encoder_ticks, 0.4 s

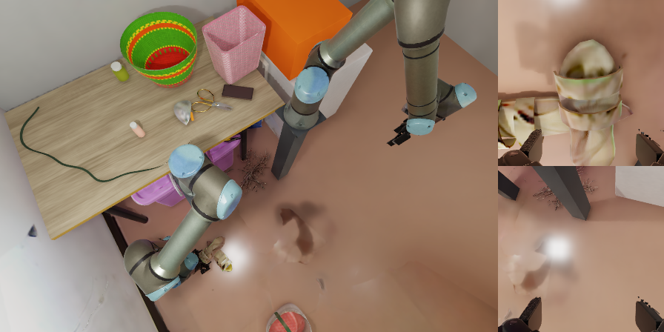R joints -59 -68 124 -133 -100 15, -307 -546 774, 11 26 -96, 32 -92 -22, 88. L joints 193 31 65 -153 -89 -171, -196 484 101, 10 -53 -84, 99 9 6, 88. Camera -349 259 1777, 28 -19 -94, -57 -82 0
1380,1274,3461,532,905,2221,88,4242,2396,2787,303,1039,107,88

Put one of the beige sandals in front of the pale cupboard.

1380,1274,3461,532,905,2221,88,4233,2444,2758,296,1040,35,88
